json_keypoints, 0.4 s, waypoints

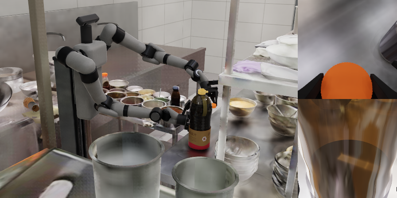R 614 43 60, 96 25 -14, 25 -97 0, 89. L 639 161 123, 46 -54 -71, -75 -66 2, 41. Camera 911 -1595 792, -32 88 -34, 94 34 0
{"right": {"points": [499.1, 13.5, 77.2, 600.3, 95.9, 59.7, 627.7, -9.2, 60.1]}, "left": {"points": [584.6, 225.5, 207.5, 616.5, 140.4, 123.3, 662.4, 180.7, 122.2]}}

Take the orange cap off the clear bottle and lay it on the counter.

{"right": {"points": [500.4, 13.3, 80.2, 600.9, 97.0, 62.3, 629.4, -9.2, 63.6]}, "left": {"points": [579.8, 217.8, 117.9, 615.6, 136.8, 33.1, 653.2, 169.9, 32.2]}}
